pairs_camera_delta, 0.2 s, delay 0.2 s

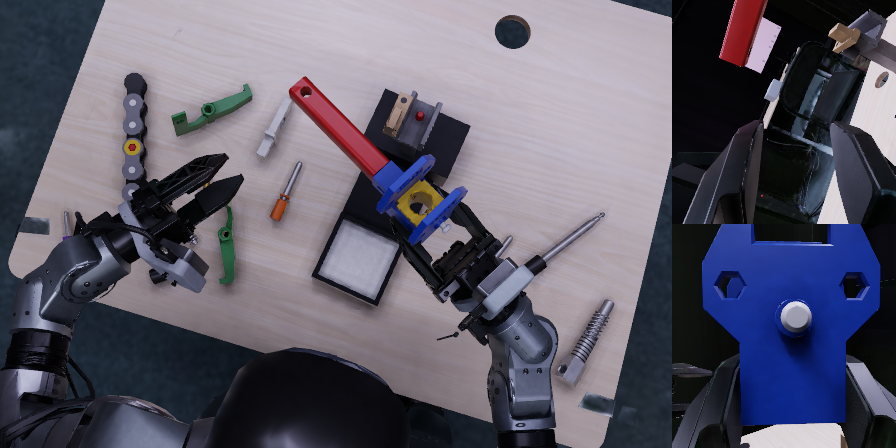R 75 -14 769, -62 -73 -29, 72 -68 14, 40. L -110 -52 840, 83 -55 5, 26 48 84, 34. Camera 1082, 0 -17 -99

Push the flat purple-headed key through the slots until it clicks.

R: grip=-40 | L: position x=-38 y=+19 z=+32 rotation rx=-11.7 ry=+5.8 rz=-14.5 grip=+1
